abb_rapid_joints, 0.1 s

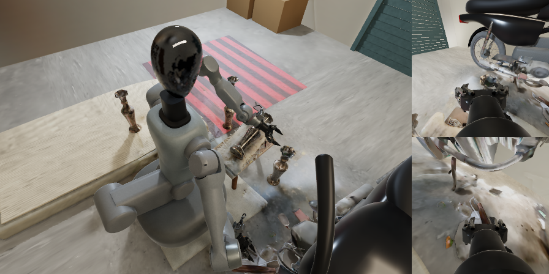R joints -89 37 -10 95 77 27 69, 113 -537 102, 24 -70 -67, -76 -57 33, 57. L joints -34 -72 101 -84 -105 -10 -5, 606 -152 417, 50 -72 -49, -81 -58 3, 96. Camera -247 -588 1479, 35 53 -78, 84 -55 0
T_ROB_R: MoveAbsJ [-89.2,36.9,-9.7,95.0,76.6,27.0,69.0], vmax, fine, tool0;
T_ROB_R: g_MoveTo 57.2;
T_ROB_L: MoveAbsJ [-34.4,-72.4,101.1,-83.9,-104.7,-9.6,-5.4], vmax, fine, tool0;
T_ROB_L: g_MoveTo 96.2;

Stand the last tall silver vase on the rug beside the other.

T_ROB_R: g_MoveTo 57.5;
T_ROB_L: MoveAbsJ [-36.6,-75.6,104.6,-85.9,-105.8,-10.6,-6.8], vmax, fine, tool0;
